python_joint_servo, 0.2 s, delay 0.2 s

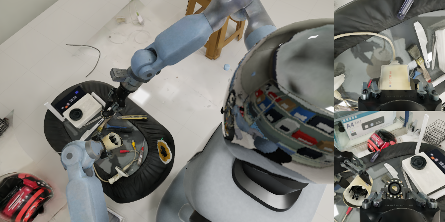R joints 27 47 -85 97 83 -22 -2, 528 -22 133, 32 55 -77, 84 -54 -3, 32. L joints 34 -58 8 -99 -143 -7 -74, 465 67 59, 21 -39 -90, 83 -42 37, 62. Camera 78 179 1030, 25 -35 -90, -81 -58 0
right.servo_j([0.471, 0.820, -1.488, 1.685, 1.448, -0.390, -0.027])
right.gripper.move(0.032)
left.servo_j([0.592, -1.011, 0.144, -1.721, -2.496, -0.126, -1.289])
left.gripper.move(0.062)

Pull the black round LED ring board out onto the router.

right.servo_j([0.487, 1.021, -1.479, 1.407, 1.527, -0.565, -0.074])
right.gripper.move(0.021)
left.servo_j([0.542, -0.995, 0.278, -1.771, -2.361, -0.150, -1.276])
left.gripper.move(0.049)
